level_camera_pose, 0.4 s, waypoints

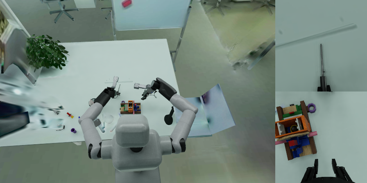R 46 1232 684, -37 92 9, 22 0 97, 33. L -208 1330 773, 8 89 44, 98 0 -19, 15. Camera 1345, 0 86 52, 100 0 0
R512808421463592509522500597033 L448832443508589544598500481015

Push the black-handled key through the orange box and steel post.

L448826442508589544598500481000
